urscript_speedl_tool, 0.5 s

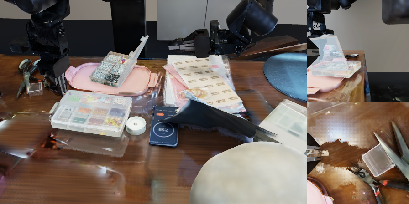R -295 581 757, 1 100 -1, 33 0 94, 12. L 67 498 898, -99 14 9, 14 99 -2, 0. Camera 613, 0 64 77, 100 0 0

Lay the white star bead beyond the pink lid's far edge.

speedl(in_tool([0.000, 0.001, 0.021, 0.01, -0.01, 0.00]), a=5) # right
rq_move(197) # right
speedl(in_tool([0.000, 0.000, 0.000, 0.00, 0.00, 0.00]), a=5) # left
rq_move(255) # left
